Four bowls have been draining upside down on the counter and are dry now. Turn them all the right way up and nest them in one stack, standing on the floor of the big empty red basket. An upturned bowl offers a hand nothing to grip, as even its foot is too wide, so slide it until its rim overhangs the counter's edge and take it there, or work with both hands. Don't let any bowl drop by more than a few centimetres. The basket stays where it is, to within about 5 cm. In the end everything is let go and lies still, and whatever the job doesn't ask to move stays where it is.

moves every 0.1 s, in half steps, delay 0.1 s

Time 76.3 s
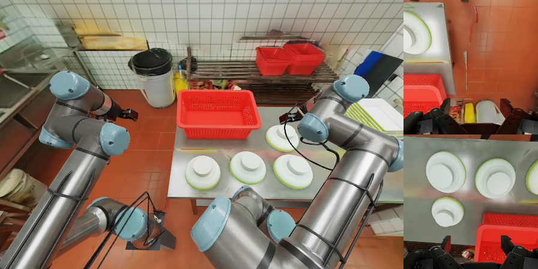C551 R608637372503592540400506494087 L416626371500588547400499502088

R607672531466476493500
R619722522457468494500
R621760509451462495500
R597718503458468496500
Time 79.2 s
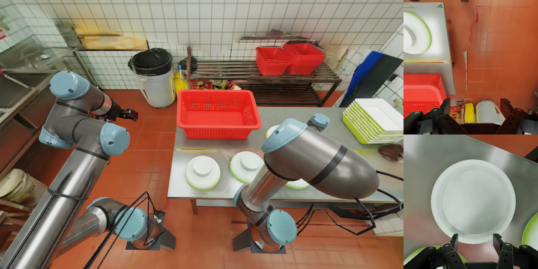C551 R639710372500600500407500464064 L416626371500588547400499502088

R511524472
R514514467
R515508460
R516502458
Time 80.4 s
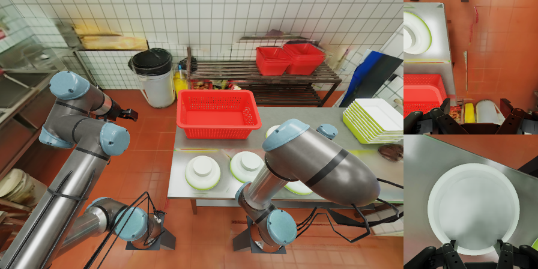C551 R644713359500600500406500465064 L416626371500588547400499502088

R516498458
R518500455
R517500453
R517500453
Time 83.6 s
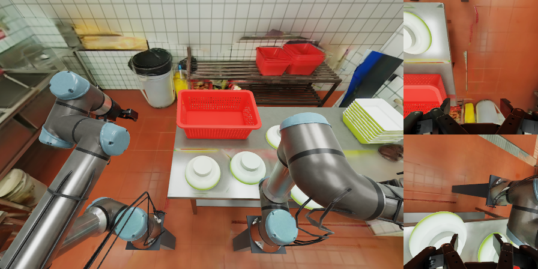C551 R653672298450586511414451489065 L416626371500588547400499502088

R500496496
hold
hold
R502506499501502502500
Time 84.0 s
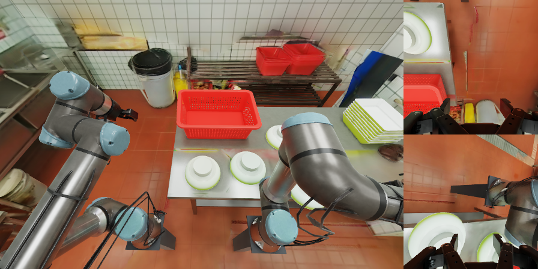C551 R653672297449585511414450489065 L416626371500588547400499502088

R505524496506508511500
R508552493512516521500
R511584490519526535500
R512616485529538551500
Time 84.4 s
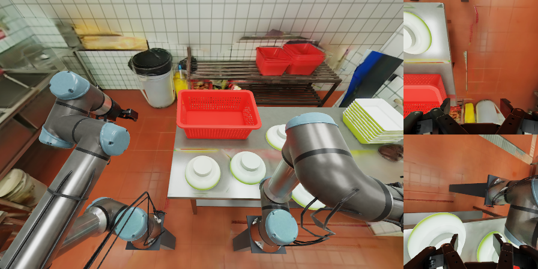C551 R654675296445582515417446491065 L416626371500588547400499502087

R508642482538550563500
R504660482549560574500
R498672482556570582500
R493674486562580586500
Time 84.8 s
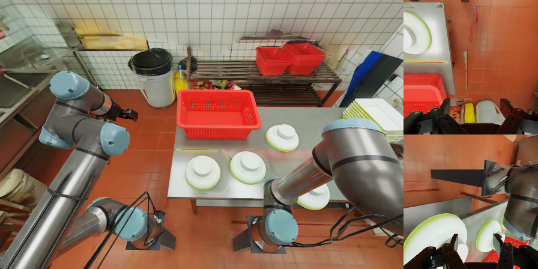C551 R656692294431561540433426496065 L416626371500588547400499502087

R490668491567588588500
R488658496569592590500
R488644502571596589500
R492628507570596585500
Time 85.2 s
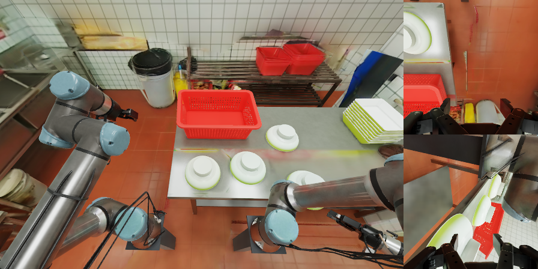C551 R655713292438519576462408492065 L416626371500588547400499502087

R495612510568592581500
R500594513564586575500
R504578511559578568500
R508562510551568558500
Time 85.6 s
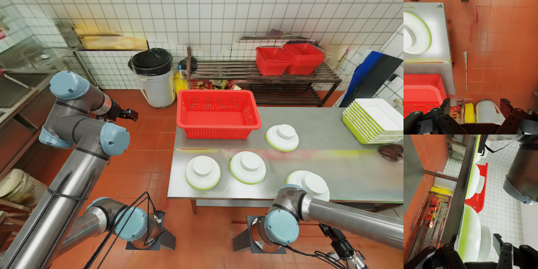C551 R654726293471479593488404475065 L416626371500588547400499502087

R508546510543556548500
R507532508532540535500
R505520507521526522500
R504510505513514512500
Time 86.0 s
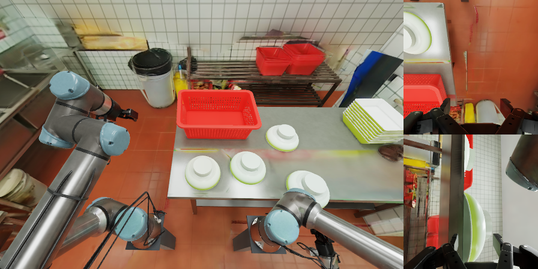C551 R655731294497460592498408460065 L416626371500588547400499502087

R501506504507508506500
hold
hold
hold
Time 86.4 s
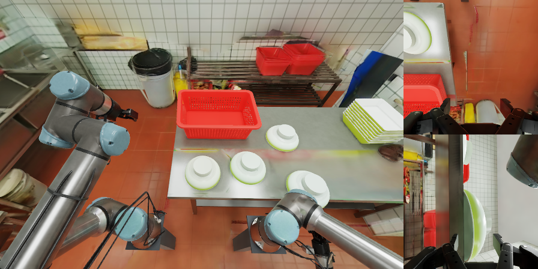C551 R655732294501458591499409458065 L416626371500588547400499502087

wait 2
R501482521
R502466540
R502456557
R501448566
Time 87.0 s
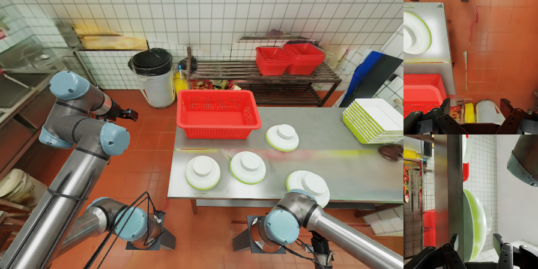C551 R655730297502457590499409457065 L416626371500588547400499502087

R502452563
R502458557
R500470540
R501480525
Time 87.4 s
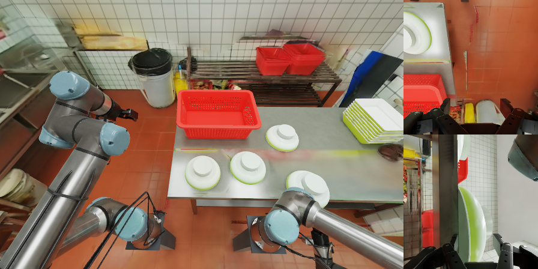C551 R655725305502458591499409458065 L416626371500588547400499502087

R500488513
R500494506
R501496502
hold
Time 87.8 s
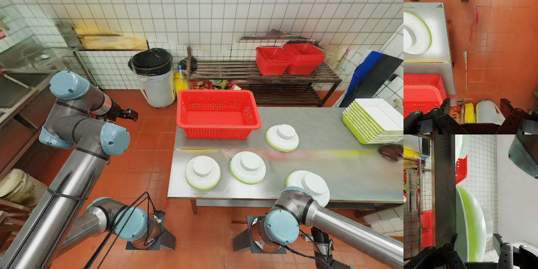C551 R655724306502458591499409458065 L416626371500588547400499502087

hold
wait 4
R500500500501500502460
R500500500501500502460
R500498500501500502460
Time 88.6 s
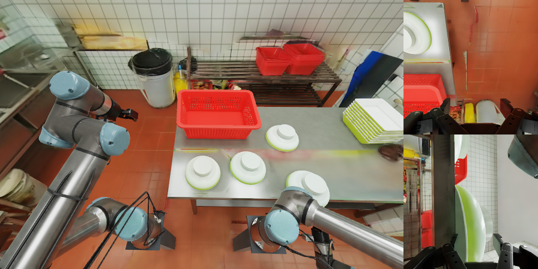C551 R656723306502458591499409458065 L416626371500588547400499502087

hold
R500494500500500500460
R498490501500500500460
R498472501500500500471
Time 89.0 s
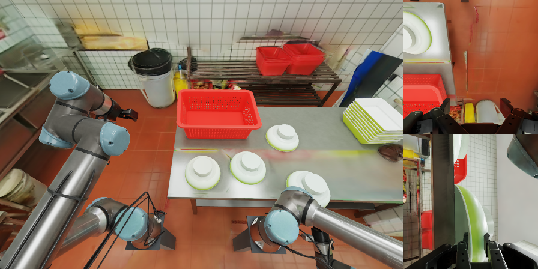C551 R656723306502457590500410457028 L416626371500588547400499502087

R499458503500500500472
R500434504500500500472
R501416508500500500473
R501400515499500498475
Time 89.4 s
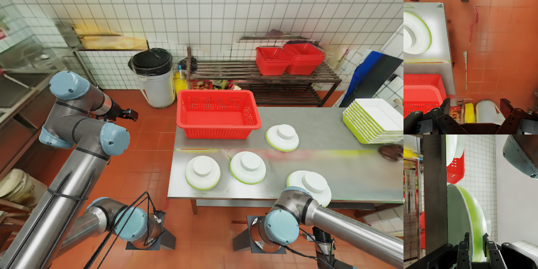C551 R655717306502457590500410457022 L416626371500588547400499502087

R501388521499500498478
R500386528499500498480
R499388532499500498483
R500396534500500500485
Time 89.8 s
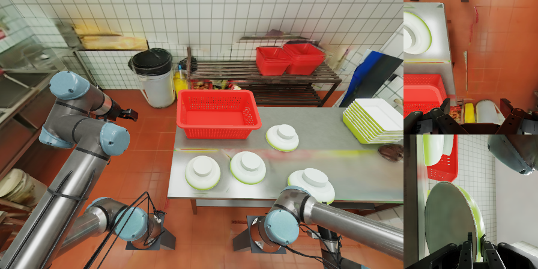C551 R656704309502457590500410457012 L416626371500588547400499502087

R499404537500500500488
R500410540500500500490
R501416542500500500492
R500420545499500498493
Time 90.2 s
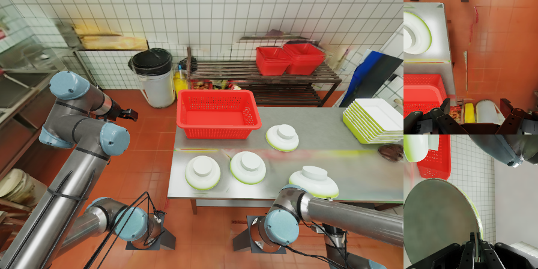C551 R656692313502457590500410457005 L416626371500588547400499502087

R501424549497500499495
R481412569497492486500
R463400590497484474500
R446388609497476463496
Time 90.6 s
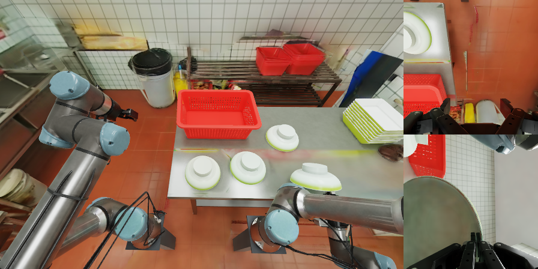C551 R655683320499458591498409458004 L416626371500588547400499502087

R434380620496470455496
R445406595497476463496
R442404598498474460496
R439402601497474458496
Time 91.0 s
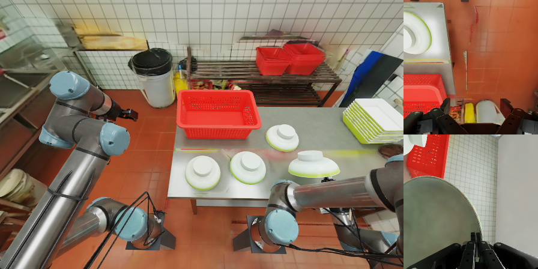C551 R648670333482461590488410458004 L416626371500588547400499502087

R435392612498470454496
R428384622497468450496
R444408595498476460496
R440406599497474458496
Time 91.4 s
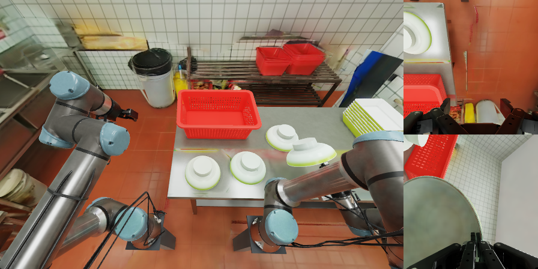C551 R641657346465467588477413458004 L416626371500588547400499502087

R439402601497474458496
R435392612498470454496
R427384621497468450496
R442408596498476460496
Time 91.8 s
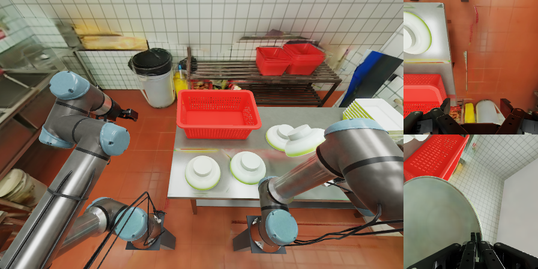C551 R634646358450475583467417455004 L416626371500588547400499502087

R445414588499476462496
R449420583498478465496
R456430572500482470496
R463438563499484473496
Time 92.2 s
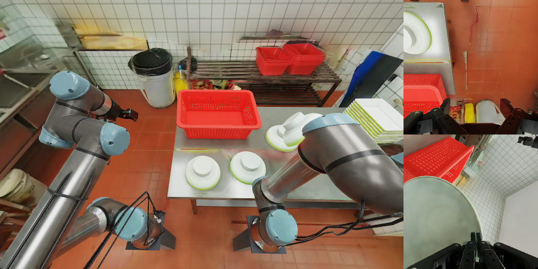C551 R628636369439485578459422453004 L416626371500588547400499502087

R474456544499488481496
R483472528500492487496
R488484515500496494496
R494492507
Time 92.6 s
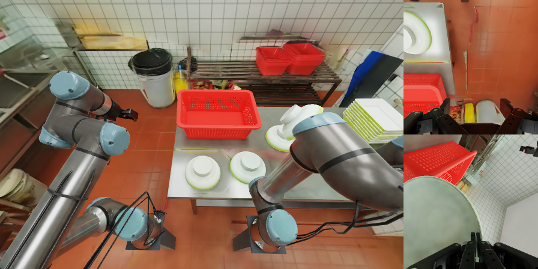C551 R625631374435490575455425451004 L416626371500588547400499502087

R497496503
R499498503
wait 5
R496502501502496495496
R484506508507488485496
R465514519517472466496
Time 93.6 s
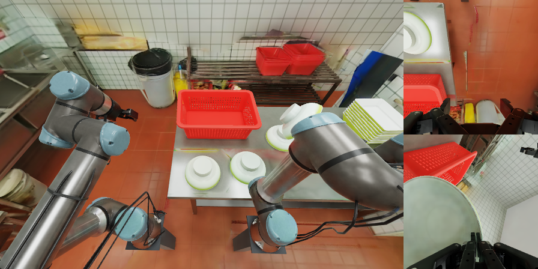C551 R624630374434490574454426450004 L416626371500588547400499502087

R444526533529452445496
R424542549542432423496
R409558566556412405496
R400574582573394392496
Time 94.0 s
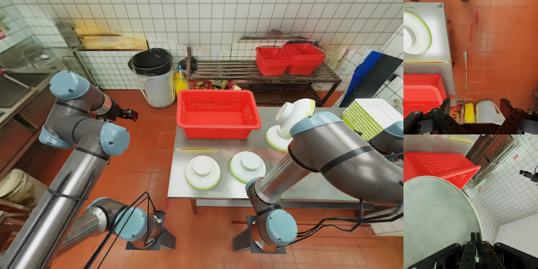C551 R617633379419500558451446432004 L416626371500588547400499502087

R393588603589378384496
R392598629603364381496
R388602659614352381496
R381598691620344385496
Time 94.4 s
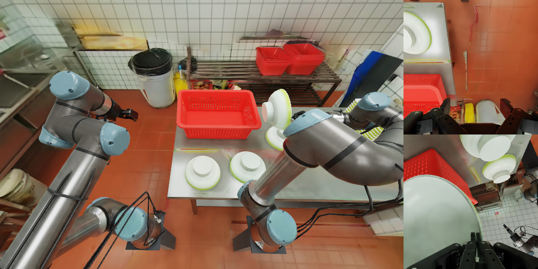C551 R604644391406531517481496402004 L416626371500588547400499502087

R407574658592378415495
R394562680595378422496
R375546698597378428496
R347534721603372428496
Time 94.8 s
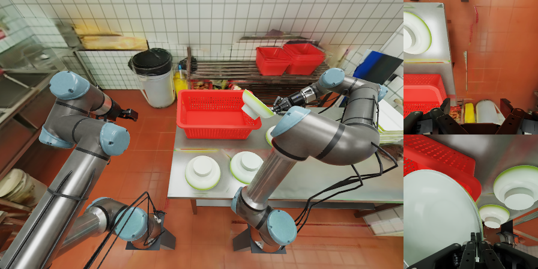C551 R591653412424564489541533415004 L416626371500588547400499502087

R372520679582398444496
R352506682581400447496
R343492675576408453496
R332482669573412456496
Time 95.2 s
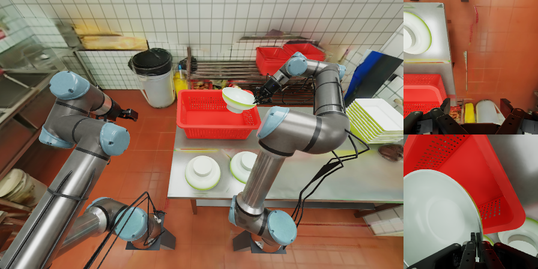C551 R574655435449585487581542458004 L416626371500588547400499502087

R340478649565424463496
R369478612550442473496
R410484574534462481496
R446490543519478489496
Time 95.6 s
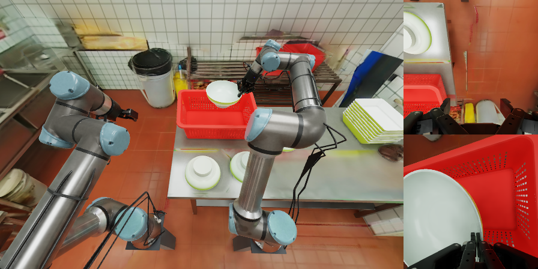C551 R557653451465594497594535495004 L416626371500588547400499502087

R472496523511488494496
R488500513505494496496
R494502507
R498502505
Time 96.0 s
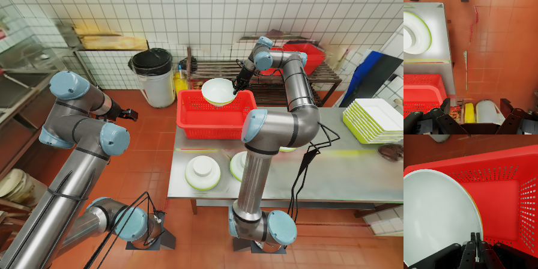C551 R553652454468595499595532501004 L416626371500588547400499502087

hold
hold
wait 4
R500566513496496501496
R495716534489484500496
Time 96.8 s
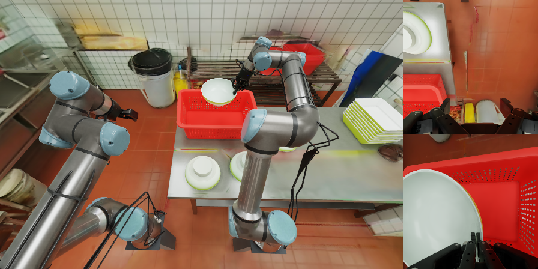C551 R553653454468595500595532501004 L416626371500588547400499502087

R495714534489484500496
R488834530482472498496
R487768517486478497496
R490704508489482498496
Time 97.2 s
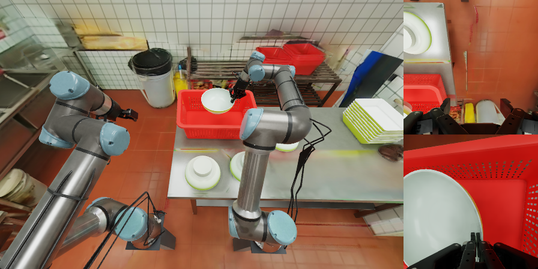C551 R552683459469595492595532507004 L416626371500588547400499502087

R488694496491484499496
R492634495493488498496
R493596494496492500496
R494558496497494499496
